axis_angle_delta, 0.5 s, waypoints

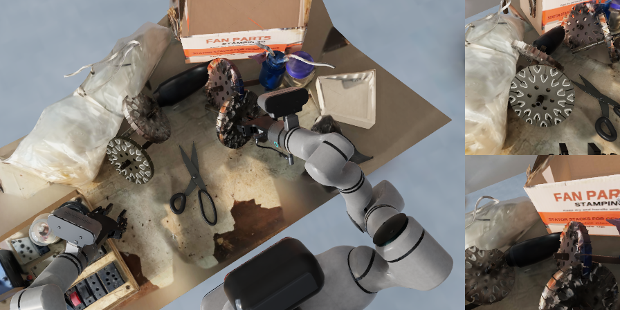R 381 -177 155, 57 17 -80, -19 -93 -33, 8. L 366 185 147, 33 -53 -78, -83 -55 3, 29. Camera 136 24 1477, 15 -10 -98, -54 -84 0

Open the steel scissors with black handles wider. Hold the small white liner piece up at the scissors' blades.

right position: -4.8 11.6 -2.8; rotation: 0.04 0.94 -0.33 23.3; gripper: 0.7
left position: -9.3 -4.0 -6.7; rotation: 0.18 0.28 -0.94 35.3; gripper: 2.8
